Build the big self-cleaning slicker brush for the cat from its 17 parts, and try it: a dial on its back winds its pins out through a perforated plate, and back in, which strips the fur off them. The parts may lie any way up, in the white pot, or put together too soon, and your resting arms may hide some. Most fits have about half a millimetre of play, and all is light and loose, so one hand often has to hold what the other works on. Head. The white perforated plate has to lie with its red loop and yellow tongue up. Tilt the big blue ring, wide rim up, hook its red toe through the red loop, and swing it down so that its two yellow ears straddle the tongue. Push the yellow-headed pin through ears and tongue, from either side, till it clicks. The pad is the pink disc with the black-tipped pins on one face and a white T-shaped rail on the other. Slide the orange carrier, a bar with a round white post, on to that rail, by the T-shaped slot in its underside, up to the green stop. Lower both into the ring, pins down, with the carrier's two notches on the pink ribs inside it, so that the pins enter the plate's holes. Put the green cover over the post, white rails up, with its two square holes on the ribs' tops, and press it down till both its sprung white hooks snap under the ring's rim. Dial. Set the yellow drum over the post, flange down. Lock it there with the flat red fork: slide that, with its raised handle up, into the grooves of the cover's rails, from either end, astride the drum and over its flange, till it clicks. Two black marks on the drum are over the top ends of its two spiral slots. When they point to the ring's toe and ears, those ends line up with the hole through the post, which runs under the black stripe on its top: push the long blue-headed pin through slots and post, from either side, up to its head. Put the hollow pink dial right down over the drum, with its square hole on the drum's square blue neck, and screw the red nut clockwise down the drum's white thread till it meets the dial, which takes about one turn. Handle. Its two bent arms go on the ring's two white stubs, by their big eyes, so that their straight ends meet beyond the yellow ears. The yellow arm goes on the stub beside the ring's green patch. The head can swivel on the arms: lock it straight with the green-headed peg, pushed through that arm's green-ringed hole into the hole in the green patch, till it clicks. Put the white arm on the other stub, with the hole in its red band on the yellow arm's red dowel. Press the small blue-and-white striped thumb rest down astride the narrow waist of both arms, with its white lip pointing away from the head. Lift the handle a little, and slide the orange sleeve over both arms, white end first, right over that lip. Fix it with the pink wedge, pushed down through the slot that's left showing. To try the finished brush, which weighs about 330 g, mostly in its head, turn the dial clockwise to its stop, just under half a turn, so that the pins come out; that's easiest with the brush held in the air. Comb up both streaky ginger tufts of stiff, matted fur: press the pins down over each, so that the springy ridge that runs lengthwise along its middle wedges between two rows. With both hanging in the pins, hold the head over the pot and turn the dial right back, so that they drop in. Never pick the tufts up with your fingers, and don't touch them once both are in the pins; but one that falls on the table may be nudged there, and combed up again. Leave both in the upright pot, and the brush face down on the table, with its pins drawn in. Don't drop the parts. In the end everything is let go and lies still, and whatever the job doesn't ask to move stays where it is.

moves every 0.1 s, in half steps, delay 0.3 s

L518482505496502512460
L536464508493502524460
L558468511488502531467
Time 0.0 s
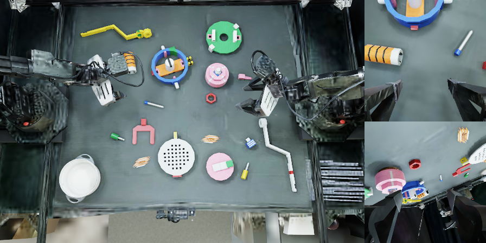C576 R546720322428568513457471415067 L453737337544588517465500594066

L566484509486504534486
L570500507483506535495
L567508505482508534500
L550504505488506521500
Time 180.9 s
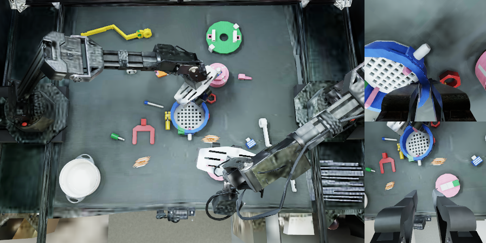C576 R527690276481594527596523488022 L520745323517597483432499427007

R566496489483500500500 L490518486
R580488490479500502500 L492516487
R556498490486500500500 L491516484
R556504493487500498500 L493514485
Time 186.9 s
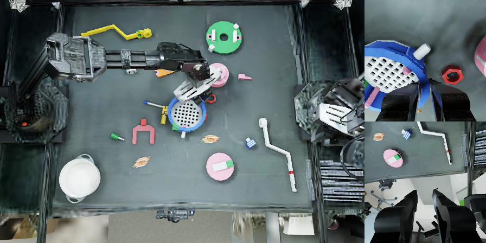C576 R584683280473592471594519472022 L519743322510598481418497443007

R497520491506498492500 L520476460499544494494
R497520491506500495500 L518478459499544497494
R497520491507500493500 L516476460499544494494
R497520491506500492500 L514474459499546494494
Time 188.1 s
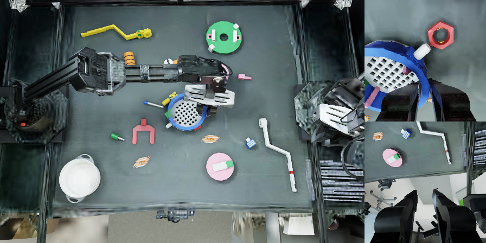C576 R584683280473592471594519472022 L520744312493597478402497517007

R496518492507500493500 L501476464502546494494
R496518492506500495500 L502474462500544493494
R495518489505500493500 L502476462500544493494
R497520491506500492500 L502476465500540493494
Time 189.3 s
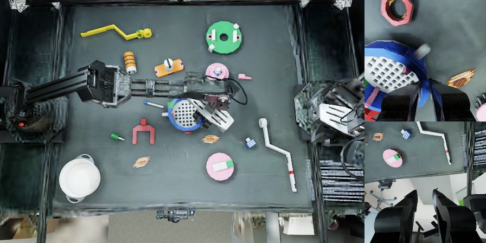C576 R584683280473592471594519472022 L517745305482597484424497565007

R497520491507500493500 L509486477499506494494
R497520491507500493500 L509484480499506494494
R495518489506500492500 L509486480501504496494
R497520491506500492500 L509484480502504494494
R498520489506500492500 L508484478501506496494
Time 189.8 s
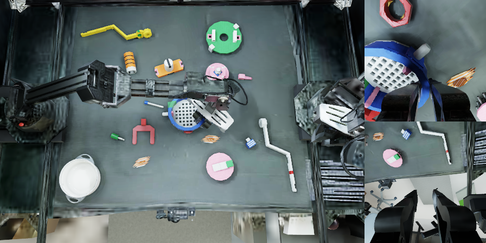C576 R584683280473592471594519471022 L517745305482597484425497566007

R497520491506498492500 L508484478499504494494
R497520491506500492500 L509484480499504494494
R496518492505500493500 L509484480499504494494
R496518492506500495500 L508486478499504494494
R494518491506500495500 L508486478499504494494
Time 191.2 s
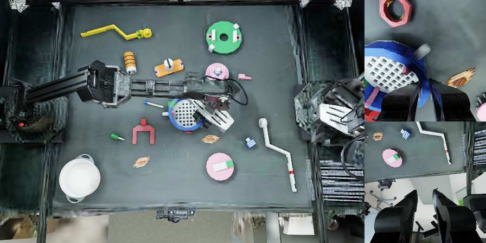C576 R584683280473592471594518472022 L517745305483597485425497566007

R498518489506500492500 L508484478499504494494
R497518491506500492500 L509484477499504494494
R497518491506498492500 L509484480499504494494
R497520491506500492500 L508486478501504496494
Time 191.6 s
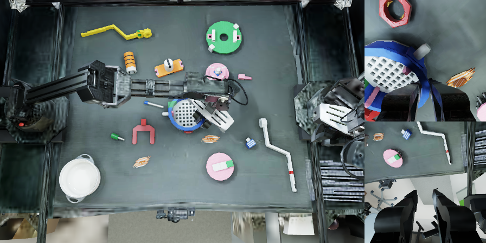C576 R584683280473592471594519472022 L517745305483597485425497566007

R495518489506500495500 L508484478501504496494
R496520492507500493500 L509482480499504494494
R497520491506500492500 L508486478499504494494
R497520491506500492500 L510486475500504493494
R497518491506500492500 L511488474500506493494
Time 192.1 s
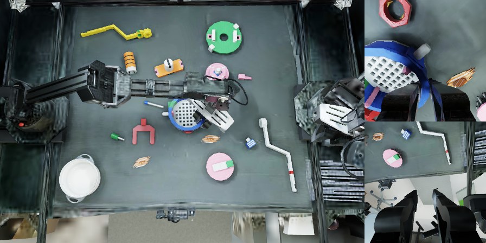C576 R584683280473592471594519472022 L517745305483597485425497566007

R497518491505498493500 L512490469500506493494
R495518489505498493500 L511492466500506493494
R497518491506500492500 L513492467500506493494
R496518492505502493500 L513490467500506493494
R496520492507500493500 L511490474500506493494
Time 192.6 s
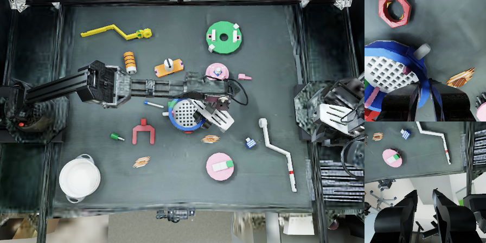C576 R584683280473592471594518472022 L517745305483597485425497566007

R494518491506500495500 L509490477500506493494
R497520491506500492500 L509488477499506494494
R497518491506500492500 L508490478501506496494
R495518489506500492500 L508490478501506496494
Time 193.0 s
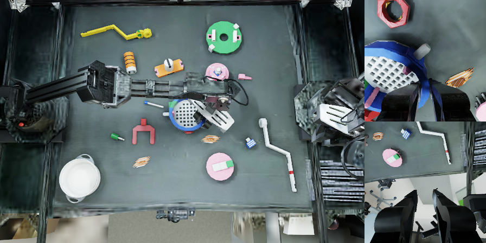C576 R584683280473592471594519472022 L518745305484597485425498566007

R497520491506500492500 L509490477501506496494
R497520491506500492500 L508490474499506494494
R496520492507500493500 L509490477501506496494
R496520492506500492500 L509490477501504496494
R497518491505500493500 L506490477501504496494
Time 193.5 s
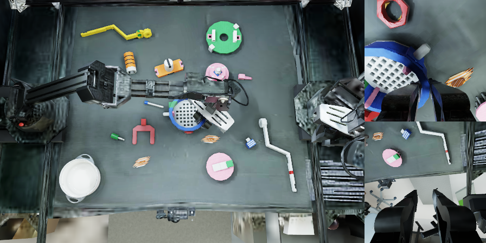C576 R584683280473592471594518472022 L518745305483597485425498566007

R497520491506500492500 L509488477499504494494
R494518491506500495500 L509488477500506493494
R494518491506500495500 L508488478499506494494
R497520491506500492500 L506490477501504496494
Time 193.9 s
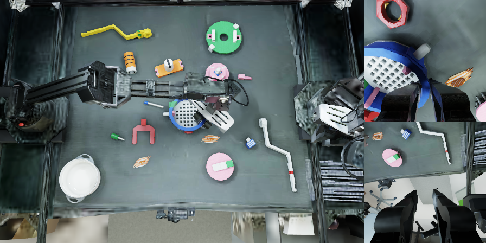C576 R584683280473592471594519472022 L518745305484597485425498566007

R497520491506500492500 L506490477501504496494
R497520491506500492500 L509490477501504496494
R495518489506500492500 L507490476501504496494
R495518489506500492500 L506492477501504496494
R497518491505500493500 L507490476501506496494
R496518492506500495500 L506490477501504496494
R496518492506500495500 L508488478501504496494
R495518489506500492500 L506490477501504496494
R497518491506500492500 L507490476501504496494
R497520491506500492500 L506490477501504496494
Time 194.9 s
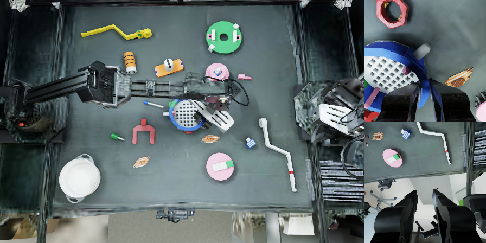C576 R584683280473592471594519472022 L518745305484597485425498566007

R497518491505500493500 L508488478501504496494
R495518489505500493500 L507490476501504496494
R495518489506500492500 L506492477501504496494
R496518492506500492500 L508494474501504496494
R497518491505500493500 L509494470499504494494
R494518491506500495500 L509496470499504494494
R496520492507500493500 L509496470501504496494
R496518492506500495500 L509496470501504496494
R497520491506500492500 L507492473501504496494
R498520489506500492500 L506490477501504496494
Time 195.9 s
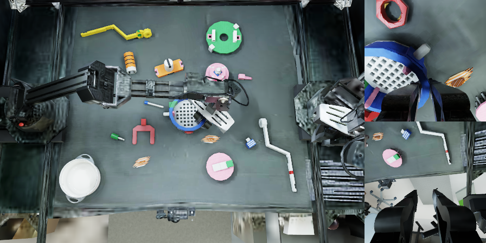C576 R584683280473592471594519472021 L518745305484597485425498566007

R497518491505500493500 L506490477501504496494
R497520491506500492500 L506490477501504496494
R497518491506500492500 L506490477501504496494
R497520491506500492500 L506490477501504496494
R495518489505500493500 L507488476499504494494
R495518489505500493500 L508488478501504496494
R495518489506500495500 L506492477501504496494
R497520491507500493500 L506490477501504496494
R497518491506500492500 L506492477501504496494
R498518489505500493500 L508490478501504496494
R497518491505500493500 L507488476499504494494
R497520491506500492500 L506488477501504496494
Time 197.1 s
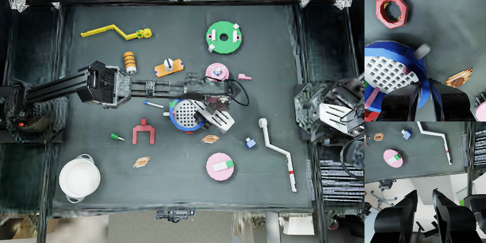C576 R584683280473592471594519472021 L518745305484598485425498567007

R497518491506500492500 L506490480501504496494
R497518491506500492500 L506490477501504496494
R497520491506498492500 L506490477501504496494
R495518489506500492500 L508490478501504496494
R495520489506500492500 L507488476501504496494
R494518491506500495500 L506492480501504496494
R494518491506500495500 L508488478499504494494
R495518489505500493500 L507488476501504496494
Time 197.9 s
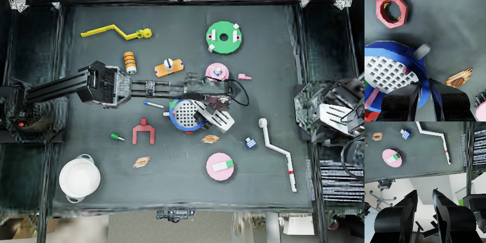C576 R584683280473592471594518472021 L518745305484598485425498567007

R497518491505500493500 L506490477501504496494
R497518491505500493500 L508490478501504496494
R497518491506500492500 L506490477499504494494
R495520489506500492500 L508490478501504496494
R495518489506500492500 L506490477501504496494
R497518491507500493500 L508490474501504496494
R497520491506500492500 L509492470501504496494
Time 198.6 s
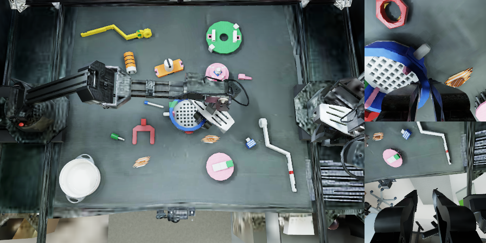C576 R584683280473592471594519472021 L518745305484598485425498567007

R496520492506500492500 L507494468501504496494
R495518489505500493500 L507496468501504496494
R496518492506500495500 L507494468501504496494
R496518492507500493500 L508492474501504496494
R496520492506500492500 L506490477501504496494
R497520491506500492500 L506490477501504496494
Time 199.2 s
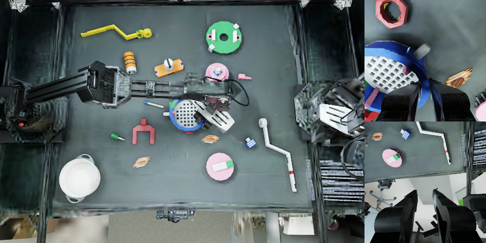C576 R584683280473592471594519472021 L518745305484598485425498567007

R497518491506500492500 L506488477501504496494
R495518489505500493500 L507488476499504494494
R495518489505500493500 L506488480501504496494
R497518491505500493500 L506490477501504496494
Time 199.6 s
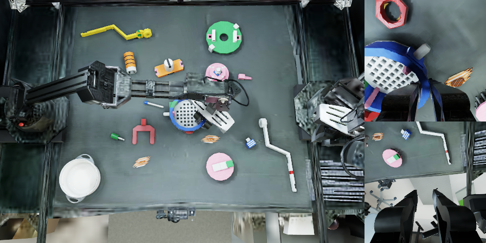C576 R584683280473592471594519472021 L518745305484598485425498567007

R495518489505500493500 L506490477501504496494
R496518492507500493500 L504490476501504496494
R496518492507500493500 L504490476501504496494
R497520491506500492500 L506490477501504496494
R497520491506500492500 L506490477501504496494
R496518488505500493500 L506490477501504496494
R495518489505500493500 L508490478501504496494
R495520489506500492500 L506488477501504496494
R495518489506500492500 L506490477501504496494
R497520491507500493500 L506488477501504496494
R496520492507500493500 L506490477501504496494
R497518491505500493500 L506488477501504496494
R497520491506500492500 L506488477501504496494
R497520491506500492500 L506490477501504496494
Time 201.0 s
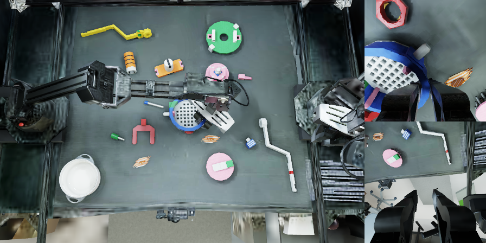C576 R584683280473592471594519472021 L518745305484598485425498567007

R497518491505500493500 L506488477501504496494
R497518491505500493500 L506488477
R497518491505500493500 L506488477501504496494
R495518489505500493500 L506488477
R497520491507500493500 L506488477501504496494
R497520491507500493500 L506488477501504496494
R497518491506500492500 L506490477501504496494
R497520491506498492500 L506490477501504496494
R498520489506500492500 L506488477501504496494
R495520489506500492500 L506490477501504496494
R495520489506500492500 L506488477501504496494
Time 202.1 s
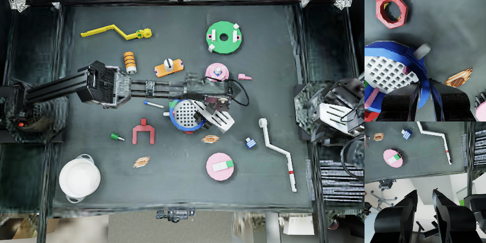C576 R584683280473592471594519472021 L518745305484598485425498567007

R495518489506500492500 L505488482
R496520492507500493500 L505486486
R496518492506500495500 L505488489
R496520492507500493500 L505484493502502497494
R497518491506500492500 L505484496
R497518491506500492500 L504484498
R495520489506500492500 L505484496
